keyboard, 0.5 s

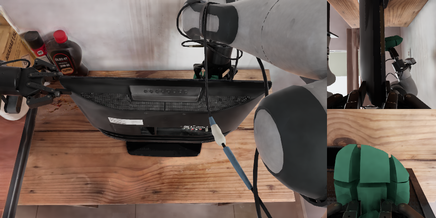R 158 739 390, -3 91 -41, 100 2 -3, 30. L -258 596 327, 98 20 2, -2 -3 100, 37. Camera 975, 0 92 40, 100 0 0

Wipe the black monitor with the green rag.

R> d94 f20 s4 k1 x30 L> w1 x36
